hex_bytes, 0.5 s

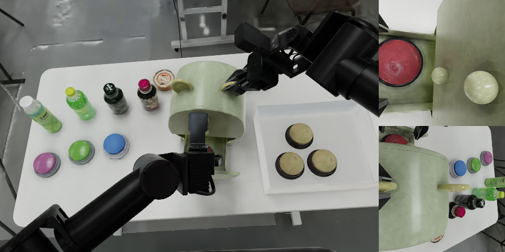R 73 645 418, -65 76 7, 10 -1 99, 13. L -16 800 279, 2 90 44, 100 0 -5, 80. Camera 909, -5 90 43, 100 6 0

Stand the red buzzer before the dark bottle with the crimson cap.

800800800800800800FFF80A8008068008008003A6
